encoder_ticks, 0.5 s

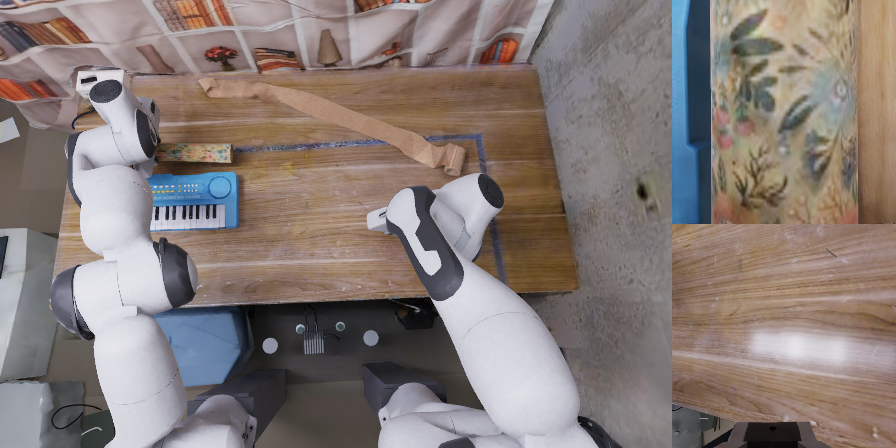R joints -1 -10 -1 -146 39 128 16, 428 -198 235, 0 50 -87, 0 -87 -50, 0. L joints 3 52 13 -74 -9 125 -25, 725 419 101, -2 4 -100, 100 -6 -2, 51. Camera 199 -47 1152, 26 -2 -96, -6 -100 1
2037,1940,2031,385,2488,3504,2227,0,2087,2640,2191,1203,1943,3470,1768,51

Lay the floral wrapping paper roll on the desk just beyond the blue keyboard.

2037,1940,2031,385,2488,3504,2227,0,2107,2720,2175,1263,1912,3493,1768,47
